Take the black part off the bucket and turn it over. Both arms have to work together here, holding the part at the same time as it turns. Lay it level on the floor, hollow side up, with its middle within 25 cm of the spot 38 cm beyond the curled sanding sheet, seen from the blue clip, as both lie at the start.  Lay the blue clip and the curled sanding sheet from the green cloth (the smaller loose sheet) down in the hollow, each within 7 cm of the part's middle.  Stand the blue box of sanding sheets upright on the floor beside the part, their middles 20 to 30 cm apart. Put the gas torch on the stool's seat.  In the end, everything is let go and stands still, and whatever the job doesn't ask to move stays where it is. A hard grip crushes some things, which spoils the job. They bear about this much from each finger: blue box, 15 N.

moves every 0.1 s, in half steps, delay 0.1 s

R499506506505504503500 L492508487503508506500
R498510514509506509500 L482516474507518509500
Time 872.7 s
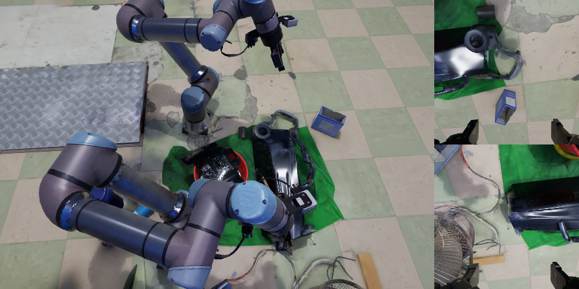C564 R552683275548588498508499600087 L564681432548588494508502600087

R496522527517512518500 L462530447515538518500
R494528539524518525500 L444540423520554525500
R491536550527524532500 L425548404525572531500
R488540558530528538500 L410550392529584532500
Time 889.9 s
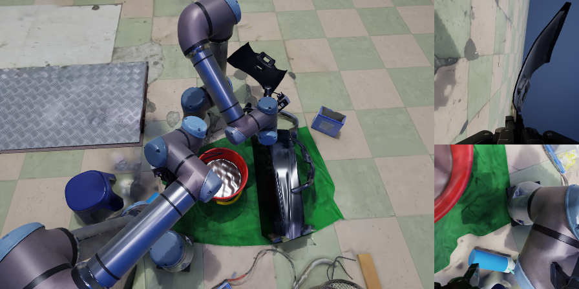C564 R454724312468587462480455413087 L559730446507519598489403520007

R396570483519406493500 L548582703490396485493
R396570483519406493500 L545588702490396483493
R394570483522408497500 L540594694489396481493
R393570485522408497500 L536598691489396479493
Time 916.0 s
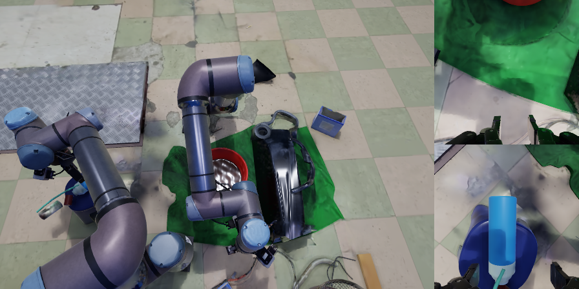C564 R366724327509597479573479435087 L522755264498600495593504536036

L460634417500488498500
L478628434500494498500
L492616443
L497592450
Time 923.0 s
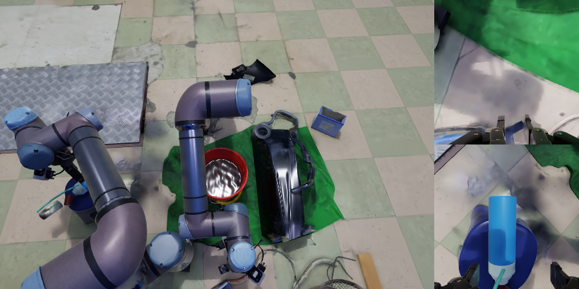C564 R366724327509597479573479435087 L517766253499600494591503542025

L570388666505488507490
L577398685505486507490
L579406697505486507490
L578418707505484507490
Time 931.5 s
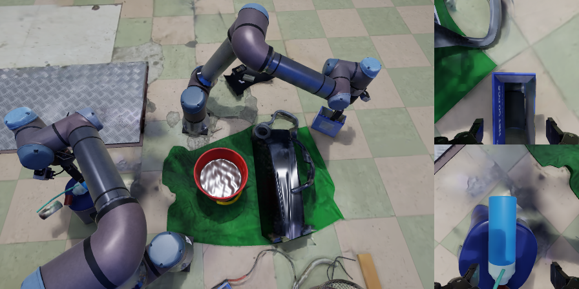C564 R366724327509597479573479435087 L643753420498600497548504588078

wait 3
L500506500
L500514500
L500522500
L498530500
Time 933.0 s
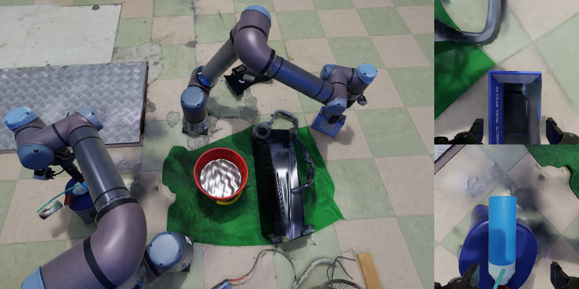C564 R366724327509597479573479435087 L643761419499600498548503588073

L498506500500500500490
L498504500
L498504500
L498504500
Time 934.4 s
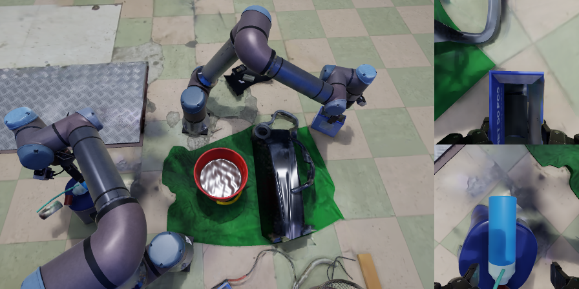C564 R366724327509597479573479435087 L642761419498600498548503588058

L465426539
L445442567
L415464599
L389480627
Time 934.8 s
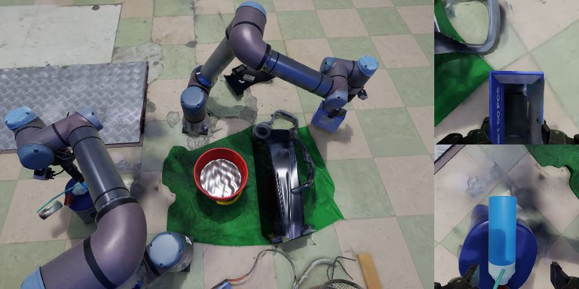C564 R366724327509597479573479435087 L639753423498600498548503588058

L374490646
L363496657
L358498662
L356500664
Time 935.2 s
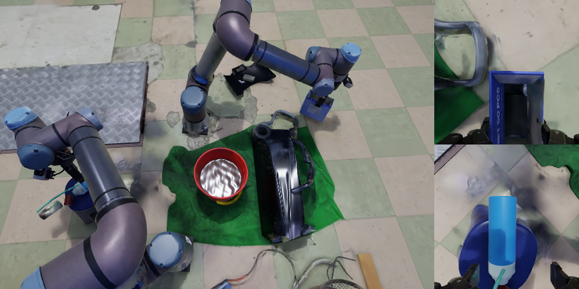C564 R366724327509597479573479435087 L625751440498600498547503588058

L361500657
L366500651
L385506628
L404514607
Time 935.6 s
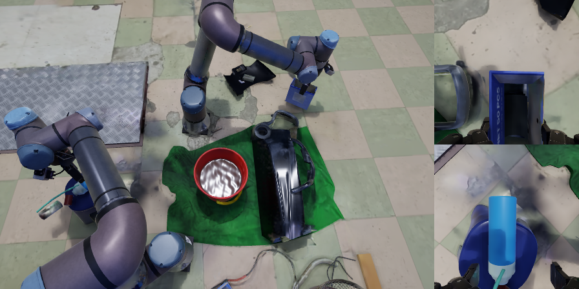C564 R366724327509597479573479435087 L608752459498600498547503588058

L432534574
L457554549
L476556528
L488550516
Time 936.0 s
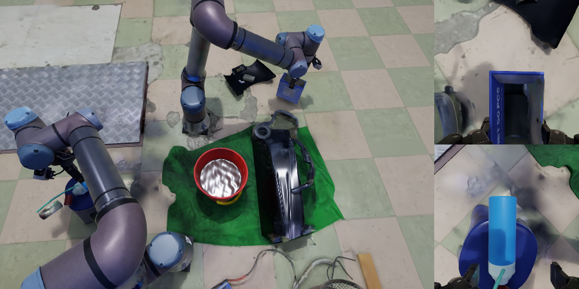C564 R366724327509597479573479435087 L599756469498600497547503588058

L495538509
L499522504
L500512502500500500524
L500506502500500500524
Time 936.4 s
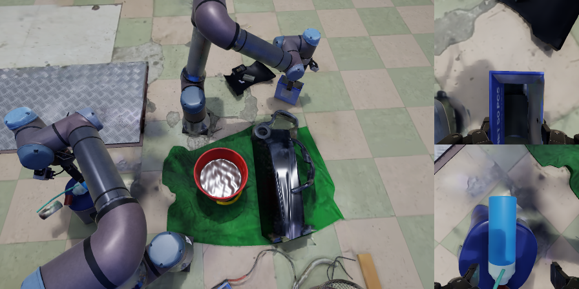C564 R366724327509597479573479435087 L597761470498600497547503588058

L500494502500500500524
L500484502500500498524
L500460502500500498514
L502436500
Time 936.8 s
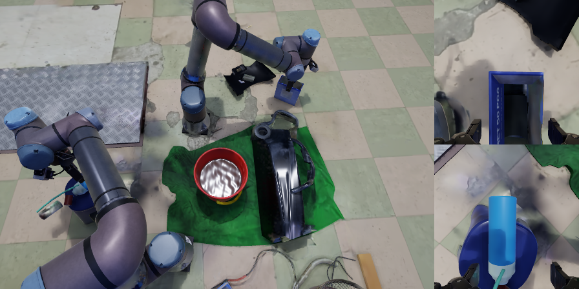C564 R366724327509597479573479435087 L597761470498600497547503588082

L502404500
L502384500
L502388500
L500400500
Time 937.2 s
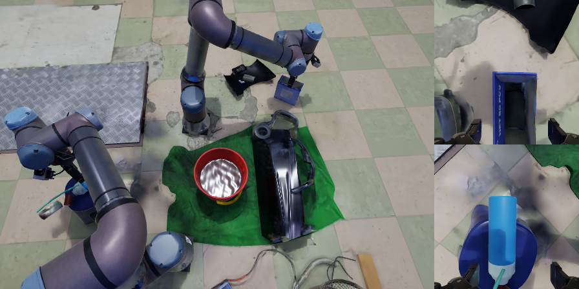C564 R366724327509597479573479435087 L597752471498600497547503588082

L500428500
L500454500
L500472500
L500484500
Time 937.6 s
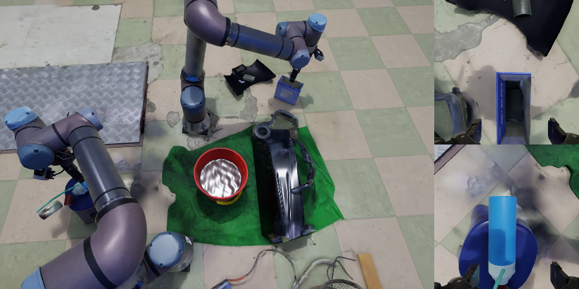C564 R366724327509597479573479435087 L597743471498600497547503588082

L502488500
L502492500
L502494500
L500496500
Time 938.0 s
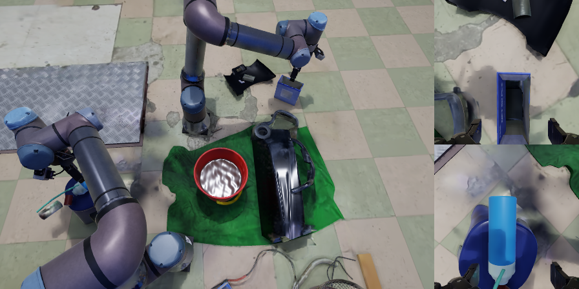C564 R366724327509597479573479435087 L597742471499600497547503588082

hold
hold
hold
hold
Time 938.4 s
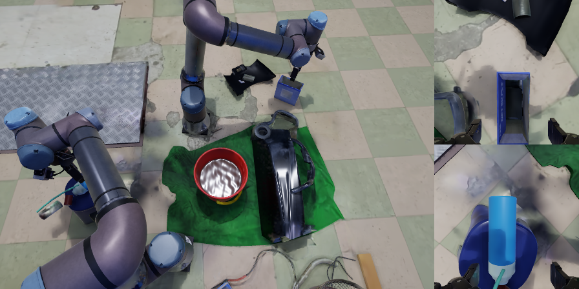C564 R366724327509597479573479435087 L598741471499600497548503588082

hold
hold
hold
hold
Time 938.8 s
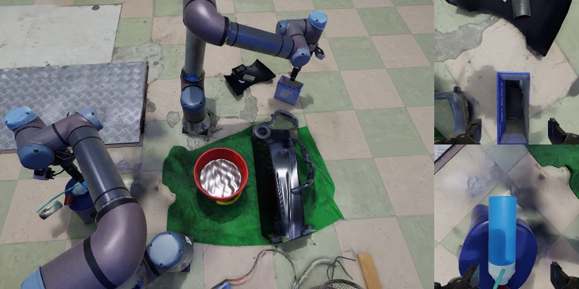C564 R366724327509597479573479435087 L597741471499600497548503588082

hold
hold
hold
hold
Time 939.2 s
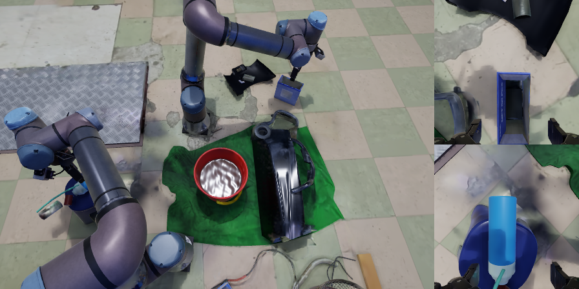C564 R366724327509597479573479435087 L597741471499600497548503588082

hold
hold
hold
hold
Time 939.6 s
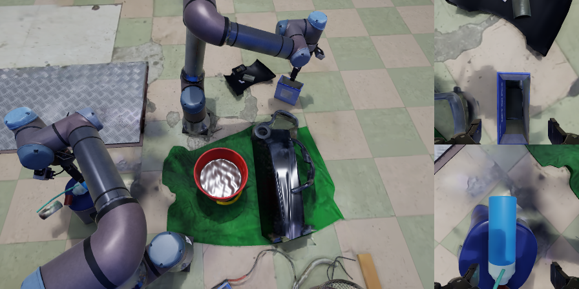C564 R366724327509597479573479435087 L597741471499600497548503588082

done
